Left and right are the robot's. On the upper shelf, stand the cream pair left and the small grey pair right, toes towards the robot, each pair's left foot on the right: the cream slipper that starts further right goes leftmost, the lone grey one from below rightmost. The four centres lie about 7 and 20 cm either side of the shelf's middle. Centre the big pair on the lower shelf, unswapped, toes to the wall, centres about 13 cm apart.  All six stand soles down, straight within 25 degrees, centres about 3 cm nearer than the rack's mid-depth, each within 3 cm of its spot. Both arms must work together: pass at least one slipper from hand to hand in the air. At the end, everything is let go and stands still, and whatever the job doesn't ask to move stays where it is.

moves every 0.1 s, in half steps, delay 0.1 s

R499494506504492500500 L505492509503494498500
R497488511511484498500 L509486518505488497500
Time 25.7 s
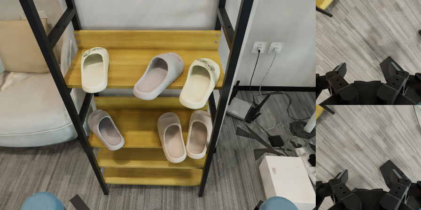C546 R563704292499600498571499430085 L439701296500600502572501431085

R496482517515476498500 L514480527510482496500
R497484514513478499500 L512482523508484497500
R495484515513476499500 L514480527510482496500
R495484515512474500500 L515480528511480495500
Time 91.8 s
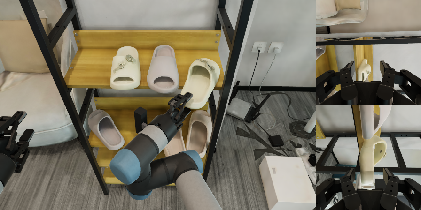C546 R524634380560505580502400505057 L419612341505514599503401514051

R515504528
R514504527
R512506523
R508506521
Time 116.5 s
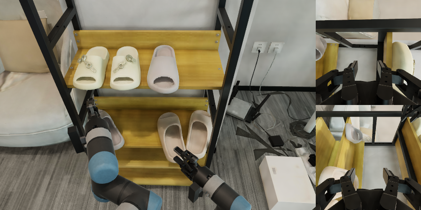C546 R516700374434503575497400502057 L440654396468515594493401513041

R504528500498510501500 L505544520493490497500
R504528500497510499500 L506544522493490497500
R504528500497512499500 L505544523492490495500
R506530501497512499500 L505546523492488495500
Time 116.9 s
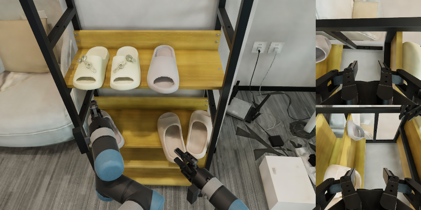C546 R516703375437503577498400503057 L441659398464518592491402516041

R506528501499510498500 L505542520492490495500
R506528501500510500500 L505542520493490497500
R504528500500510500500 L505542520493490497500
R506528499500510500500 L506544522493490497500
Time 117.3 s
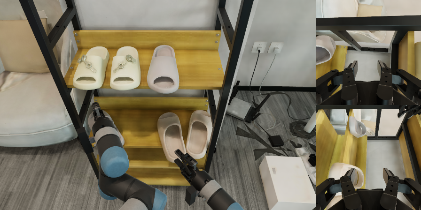C546 R517705375441504580497400503057 L441664400461521590489402518041

R506528499498512501500 L505544523492490495500
R506528499498512501500 L505546523492490495500
R504528500498512501500 L505542523492490495500
R504528500497510499500 L505544523493490497500
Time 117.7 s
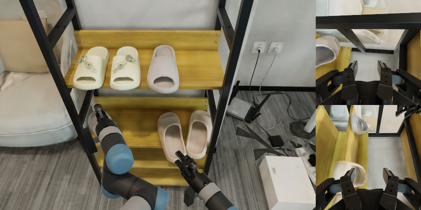C546 R518708375444504583498400503057 L441670403458525587486403521041

R506528501497510499500 L505544523493490497500
R506528501497510499500 L505544523493490497500
R506528501497512499500 L505544523492490495500
R504528500498512501500 L505544523492490495500
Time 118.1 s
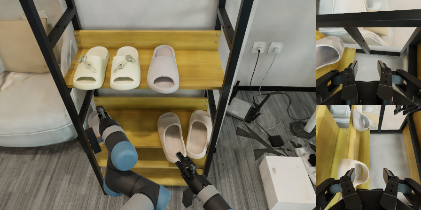C546 R518711375448504585498400504057 L442675405455528585484404523041

R504528500498510501500 L505542520492490495500
R504528500498510501500 L504542521493490497500
R504528500498510501500 L504544521493490497500
R506528499497512499500 L504544521493490497500
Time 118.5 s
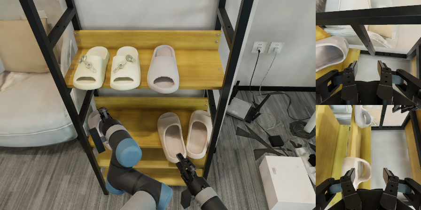C546 R519713376452504588498400504057 L442680408452532582481405525041

R506528499497512499500 L505546523493488497500
R506528499497512499500 L503546524493488497500
R504528500498512501500 L502542522495490496500
R504528500498510501500 L502542522495490496500
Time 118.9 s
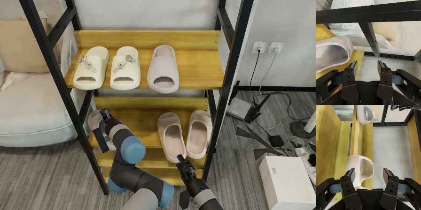C546 R520716376456505590498400505057 L443685410449535579478406527041

R504528500498512501500 L502542522495490496500
R504528500497512499500 L502542522495490496500
R504526500497512499500 L504542521495490496500
R504526500497510499500 L503540520495490496500
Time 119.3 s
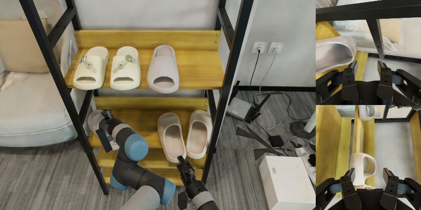C546 R520719376461505592498400505057 L443690413447537576475407528041

R504524500497510499500 L503538520496492498500
R504522500498508501500 L502534518496492498500
R504520500498508501500 L501530516497492499500
R503520498498508501500 L501528513497494499500
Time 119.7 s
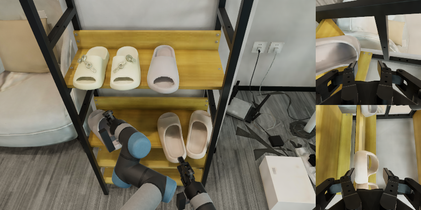C546 R521721377465506593498400506057 L443695415445539574473408529041

R503518498498506501500 L501526513497494499500
R503518498497506499500 L501524513499494498500
R503516498 L500522512
R502516499497506499500 L500518512499496498500
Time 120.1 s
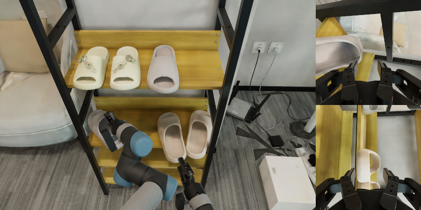C546 R521723377467506594499400506057 L444698416443541572472409529041

R501514497 L501516509
R501514497 L501516509497496499500
R501512497 L501514509
R501512497500504500500 L501514509
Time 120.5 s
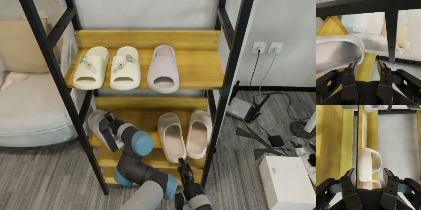C546 R522724377469507595498400507057 L444700417443541571470409529041

R501512497 L500512507499496498500
R501512497 L500510507
R502510499 L501510506
R502510499 L501510506
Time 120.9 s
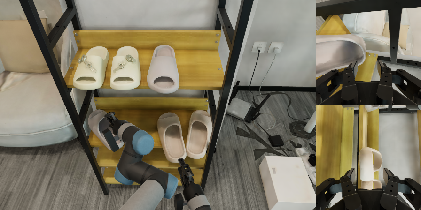C546 R522724377470507595498400506057 L444701418442542570469409529041

R502508499498502501500 L500510504
R502508499 L500508504498498501500
R502508499 L500508504
R502508499 L499508506
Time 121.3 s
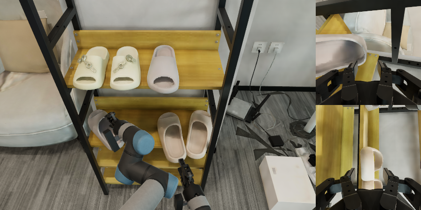C546 R522725377471507595499400506057 L444703418442542570469410529041

R501508497498502501500 L499508506500498500500
R501508497 L500508507
R499508498498504501500 L501508506499496498500
R499506498 L501508506
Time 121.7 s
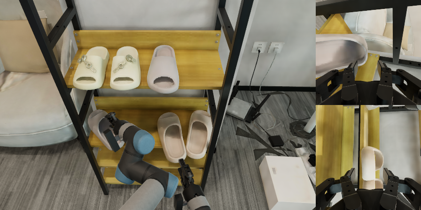C546 R522726377472507596499400507057 L444703419442543569469410530041

R500504500 L500506504
L499504503
hold
hold
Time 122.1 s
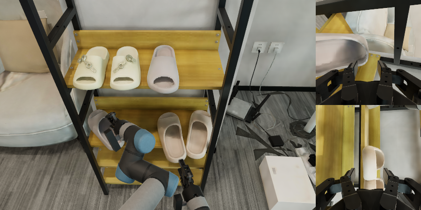C546 R522726377473507596499400507057 L444704419441544568468410530041

hold
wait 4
R499500506 L494504509
R496502512 L486510516
R495502519 L480516524
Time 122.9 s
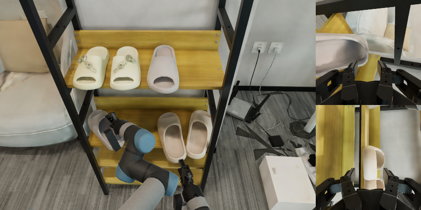C546 R522726377473507596499400508057 L444704420441543568468410530041

R491502524 L476518529
R493502528 L472520531
R492500526 L476518529
R492500526 L476520529
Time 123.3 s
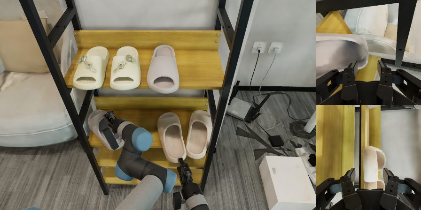C546 R521727379473508596499400508057 L441706423441543568468410529041

R492500526502502499500 L474520530
R493502528 L474522530
R492502529 L473522533
R493502530 L472522534
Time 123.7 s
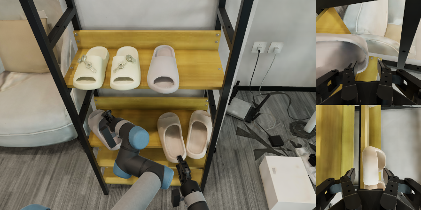C546 R520727382473507596499400508057 L437709426441543568468410529041

R493500528 L476520529
R492500526 L476518529
R494500525 L477518528
R493500523 L477518528
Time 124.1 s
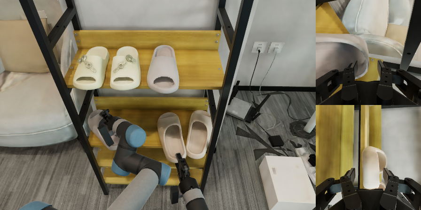C546 R519727385474507596499400507057 L434711430441543568468410529041

R495500522 L479516527
R494500520 L480516524
R495500519500502500500 L483514522
R496500517 L484514519
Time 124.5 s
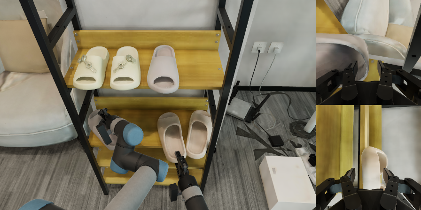C546 R519728388474507596499400507057 L431713433441543568468410529041

R496500517 L485512518
R498500513 L490510514
R497500511500502500460 L493508511500500500460
R497500511500502500460 L495506508500500500460
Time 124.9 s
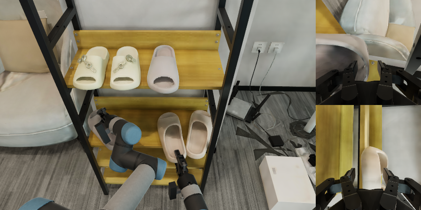C546 R518728389474508596499400508057 L429715435440543568468410529041

R498500508500500500460 L497504507500500500460
R499500506 L498502504
R500500504500500500460 L499502503500500500470
R499500503500500500466 L501500502500500500484
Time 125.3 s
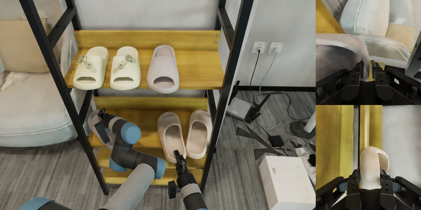C546 R518728390475508596499400508031 L429715436440543568468410529013

R499498503502500499472 L500500500500500500490
R501498502502500499472 L500500500500500500490
R495486503502500499472 L504490495500500500490
R489476502 L508478490
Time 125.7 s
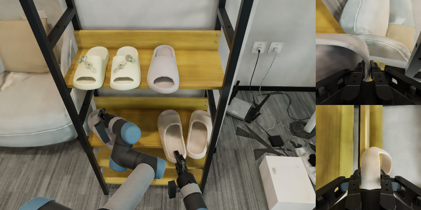C546 R518728390474508596499400508028 L429715436440543568468410529010

R484468501 L510468486
R484464501 L511466484
R488470500 L510470486
R493476500 L507478489
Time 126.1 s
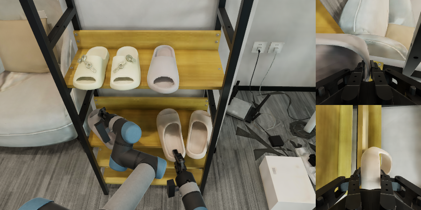C546 R517726391474508596499400508028 L430713435440543567468410530010

R496484498 L505486492
R497488499 L504490495
R499490498 L502492496
R499490498 L502492496
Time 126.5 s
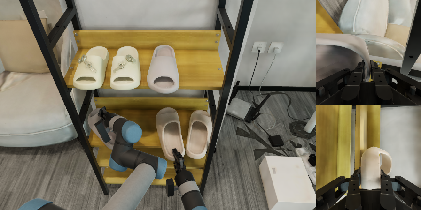C546 R516724391474508596499400508028 L430712434440543567468410530010

R499492498 L502494496
R499494498 L501496497
hold
hold
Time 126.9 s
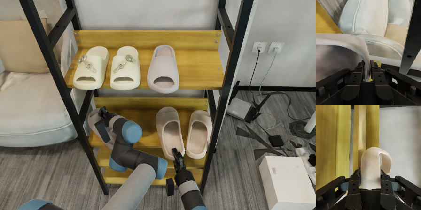C546 R516723391475507596499400507028 L430711434440543568468410529010

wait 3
R488502500501490502490 L505492492496508498490
R477500500501480502490 L509486485494518494490
R468500501504472502490 L512480478490526492490
R462500503504466502490 L514474473489532490490
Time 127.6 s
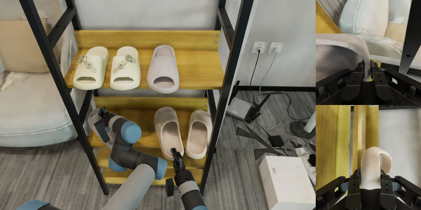C546 R514723390471507596499400507028 L431710433443544569468411531010

R459500502507462503490 L514472470486534490490
R457500503507462503490 L515470467486534490490
R457500503504464502490 L517470466488534491490
R455500504504466502490 L517470466489536493490
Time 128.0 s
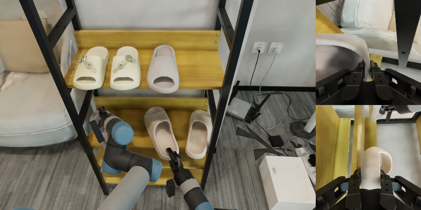C546 R509722390457504590499400504028 L433707430454550573469414540010

R455500504501468502490 L518470465490536495490
R455502507498480501490 L518472465496534498490
R456502508496492500490 L518474465502534499490
R457502510493502500490 L518478465507532500490
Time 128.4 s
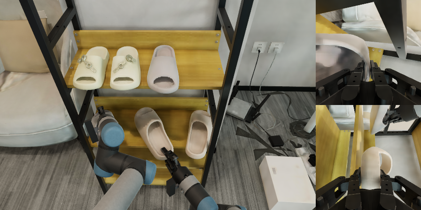C546 R503722390446503584499400503028 L435703426466554577474416548010

R457502510492506498490 L518480468510528501490
R457500510493512497490 L515482467511528503490
R457498510493514497490 L515482467510528501490
R455496511494518499490 L517482466508528502490
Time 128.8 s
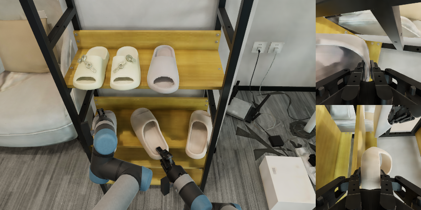C546 R498722391448506585499400507028 L438701422476551582480414548010

R454494512494520499490 L517482466508528502490
R463494509497516499490 L514486473507522500490
R463494509497516499490 L513488471506522501490
R461494510500518500490 L513488471506522501490
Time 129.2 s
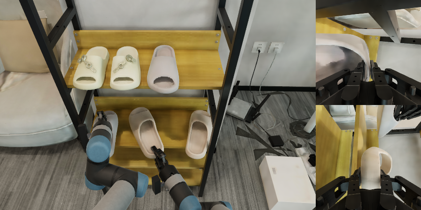C546 R493722392454509588499400509028 L440699418485548586486413546010

R460494511500520500490 L513486468506524501490
R456494513500522500490 L514486466504526502490
R462498511500518500490 L513488471503524501490
R461502513498520501490 L512488469503524501490
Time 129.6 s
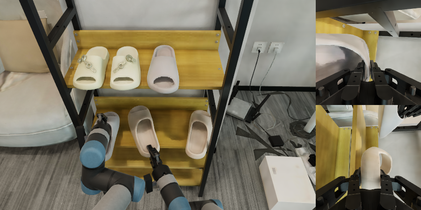C546 R488721393461509592499400509028 L441697414493546588491412546010

R461504513497520499490 L512488469500524500490
R459506514497522499490 L512486467500524500490
R455506514497522499490 L512486467500524500490
R459506514497520499490 L512488469500522500490
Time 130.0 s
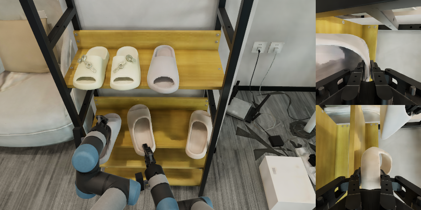C546 R483721395469510595500401510028 L443696410502546589495411546010

R459508514496522500490 L512488469498522501490
R457508515496522500490 L513488468498524501490
R457510515494524501490 L512488467498524501490
R456510516493524500490 L514488466498524501490
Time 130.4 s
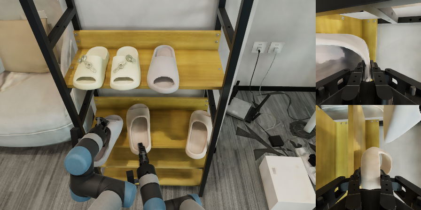C546 R478721396478511597501401511028 L445694407510546588500411547010

R456512516493522500490 L512488467498524501490
R466520517493516500490 L512490467498522501490
R477530519496512500490 L513492468500520500490
R485534518497506499490 L511494472502516499490
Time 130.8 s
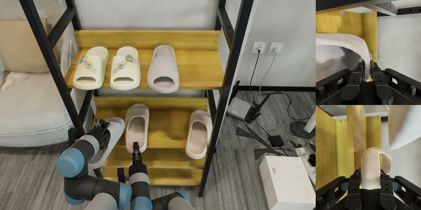C546 R474722398487513598502401514028 L446692403519547586505412547010

R492534517 L510496478502514499490
R495530515 L507496481502512499490
R497524511500500500523 L507496484503510501490
R499516506500500500523 L507496484503510501490
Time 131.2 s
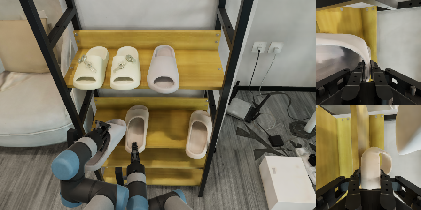C546 R472725400489514598502401515028 L448692400524546585508411546010

R499512506500500500523 L507496484503510501490
R499508503500500500523 L507496484502510499490
R502504492500500500523 L509496480502510499490
R502502480500500500508 L510496478502512499490
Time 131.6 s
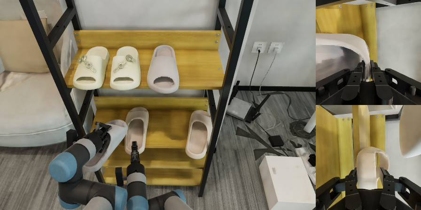C546 R472726400489514598503401515047 L449691398527545585510411545010

R503502467 L513494475502514499490
R505498459 L512494474502514499490
R504496457 L513494475502514499490
R505492455 L513494475502514499490
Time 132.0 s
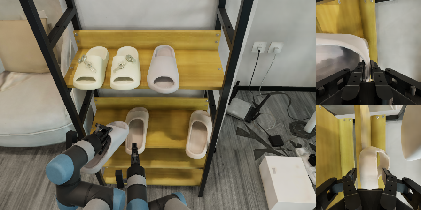C546 R473727397489514598502401515051 L450691395532545584511411543010

R506492452 L512494474502514499490
R506490452 L514494473502514499490
R504490450 L514494473502516499490
R506492452 L512494474502514499490
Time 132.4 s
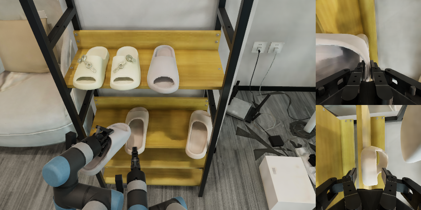C546 R473726391489514598502401515051 L452690392537544582514410542010

R510484459502490499500 L514494473500516500490
R516478464503478501500 L514494473500516500490
R519472470504468500500 L515494472500516500490
R524470474506462499500 L514496470500518500490
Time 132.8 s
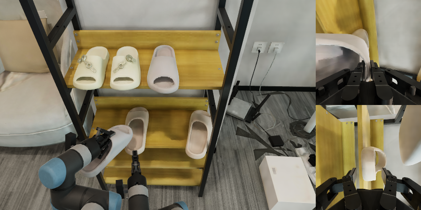C546 R474725386485514598502401514051 L454689389542544580516410541010

R526466474506458499500 L516496469500518500490
R527466476506456499500 L514496470500518500490
R529466475507456500500 L516496469500518500490
R529466475507456500500 L516494469498518501490
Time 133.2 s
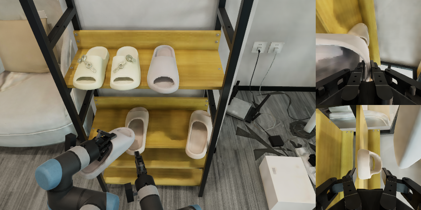C546 R476721383469512594499401512051 L456688385548543577519410539010

R529466475507456500500 L516494469498518501490
R528466473507456500500 L516494469498520501490
R528464473507454500500 L516496469498520501490
R528466473506456501500 L514496470498520501490
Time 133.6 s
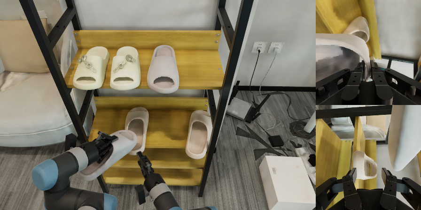C546 R479717381452509587498400509051 L458687382553544573522410538010

R528466473506454501505 L516496469499520503490
R530466472506454501505 L516496469499522503490
R529466475506456501505 L516496469498522504490
R531466474506454501505 L516494469498522504490
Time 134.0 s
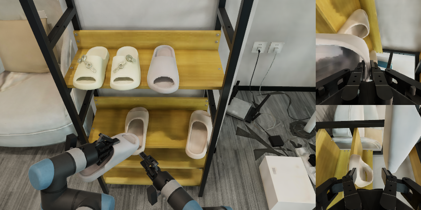C546 R482714377436507576497400506052 L460687378559545568526411536010

R531464474507454503500 L516494469498522504490
R529464475507456503500 L517492471498522504490
R529464475508454505500 L519492470499526506490
R529464475508454505500 L521490469499528506490
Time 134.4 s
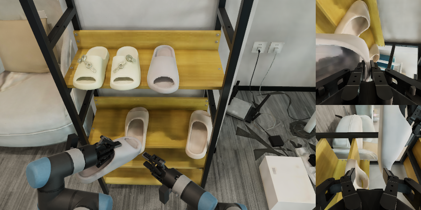C546 R485709374422504563497400503056 L462687374564547562531412535010

R526470477505456504500 L519490470499528506490
R526472477504458502500 L520490471499528506490
R525474480504460502500 L518490472499526506490
R523476481503462501500 L516490473499526506490
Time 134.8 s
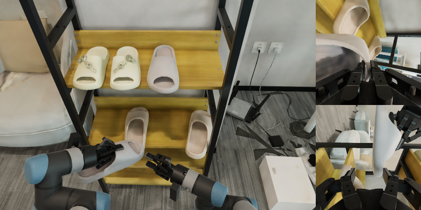C546 R488705371412501547498400500056 L464686370569549554537413532010

R523480484503466501500 L516490476499522506490
R519484486500468500500 L515488479499522506490
R518486487500472500500 L516488481500522504490
R515490491500476500500 L514490484499520503490
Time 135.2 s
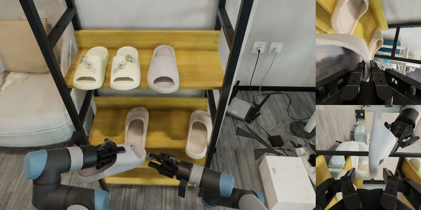C546 R490702369406501534499400498056 L466685367573551546542414528010

R514490492500478500500 L512490485501520502490
R512490493500480500500 L512490485501518502490
R510492494500482500500 L510490486501518502490
R510492494500484500500 L510490486501516502490
